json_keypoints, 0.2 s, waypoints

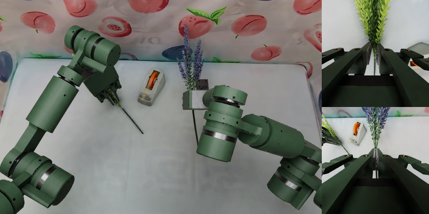R 449 -89 164, 44 3 -90, -8 -99 -7, 1. L 564 144 24, 7 -12 -99, 55 -82 14, 11. Camera 59 38 921, 46 -5 -89, -10 -99 0
{"right": {"points": [396.9, -93.2, 271.5, 450.2, -78.8, 164.4, 448.5, -100.0, 162.9]}, "left": {"points": [555.7, 158.1, 142.8, 573.0, 131.4, 26.1, 555.7, 157.0, 21.8]}}

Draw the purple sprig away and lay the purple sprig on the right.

{"right": {"points": [407.7, -103.5, 268.0, 460.0, -93.4, 160.0, 455.3, -112.7, 157.7]}, "left": {"points": [555.5, 157.9, 142.8, 569.7, 136.0, 25.2, 558.6, 152.4, 22.5]}}
